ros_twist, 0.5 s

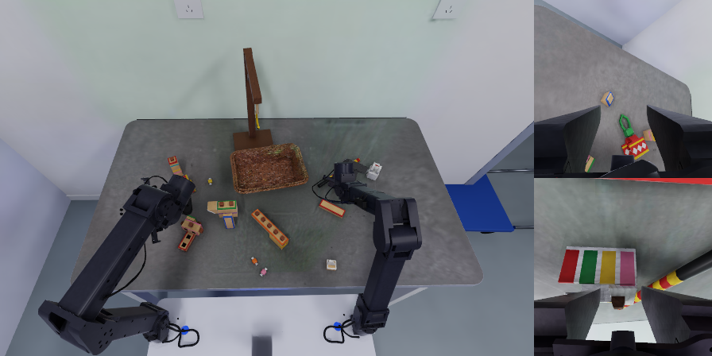R 491 -341 35, 60 -34 -72, 49 87 0, 42. L 273 328 264, 40 65 -65, 80 10 59, 46. Camera -92 -8 955, 56 -2 -83, -3 -100 1

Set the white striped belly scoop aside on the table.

right_twist: {linear: {x: 0.001, y: -0.001, z: -0.005}, angular: {x: 0.00, y: 0.01, z: -0.01}}
right_gripper: {position: 0.000}
left_twist: {linear: {x: 0.000, y: 0.000, z: 0.000}, angular: {x: 0.00, y: 0.00, z: 0.00}}
left_gripper: {position: 0.046}
